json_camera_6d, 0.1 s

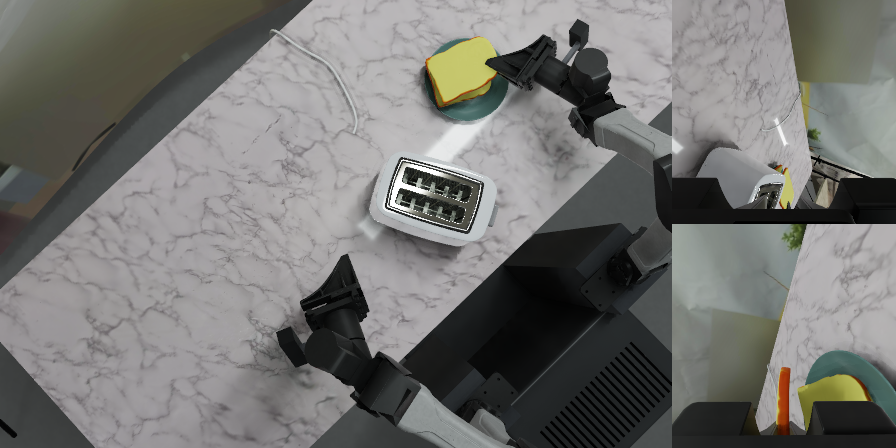R 314 -321 1231, -74 -59 32, 36 6 93, 9. L 21 71 1044, -28 -74 61, -22 -56 -80, 32. Camera 1320, -1 -6 -100
{"right": {"position": [0.314, -0.321, 1.231], "rotation": [0.563, -0.809, -0.171, 0.363, 0.056, 0.930], "gripper": 0.009}, "left": {"position": [0.021, 0.071, 1.044], "rotation": [-0.933, 0.361, 0.008, -0.225, -0.563, -0.795], "gripper": 0.032}}

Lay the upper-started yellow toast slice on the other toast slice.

{"right": {"position": [0.319, -0.319, 1.249], "rotation": [0.582, -0.797, -0.162, 0.369, 0.081, 0.926], "gripper": 0.000}, "left": {"position": [0.021, 0.072, 1.044], "rotation": [-0.933, 0.360, 0.008, -0.224, -0.564, -0.795], "gripper": 0.032}}
